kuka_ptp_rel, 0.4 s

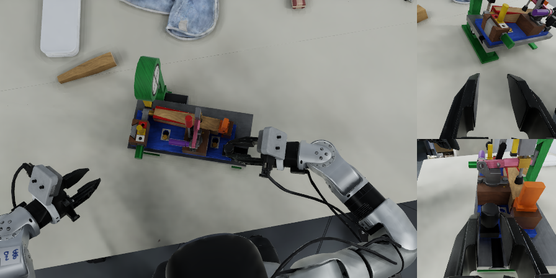R joints -18 -63 18 -14 50 4 42, 263 -80 102, 35 90 -26, 93 -36 0, 19. L joints -6 65 21 -8 -50 38 -61, 266 202 110, 49 -76 -43, -75 -62 25, 30. Camera 81 8 926, 25 -5 -97, -21 -98 0

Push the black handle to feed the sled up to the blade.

R: PTP_REL {A1 -0.20, A2 0.03, A3 0.12, A4 0.07, A5 0.04, A6 0.05, A7 -0.06}
R: GRIP(13.2)
L: GRIP(30.0)
